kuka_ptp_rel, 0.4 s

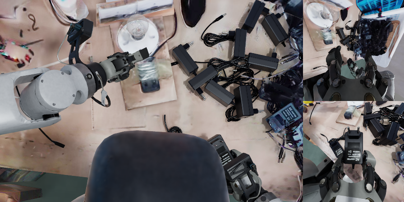R joints 16 -25 -93 -134 -14 34 -45, 208 -178 97, 64 57 -52, 61 -79 -10, 53. L joints -24 -30 30 -130 -83 19 15, 404 64 282, 52 -60 -61, 22 -59 78, 68. Camera 142 0 1280, 17 2 -99, 10 -100 0

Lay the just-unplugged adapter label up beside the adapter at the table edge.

R: PTP_REL {A1 -8.22, A2 -0.61, A3 4.52, A4 3.31, A5 -1.66, A6 5.90, A7 3.43}
R: GRIP(11.9)
L: PTP_REL {A1 -3.37, A2 -3.58, A3 -2.12, A4 0.04, A5 -4.43, A6 6.59, A7 1.28}
L: GRIP(68.2)
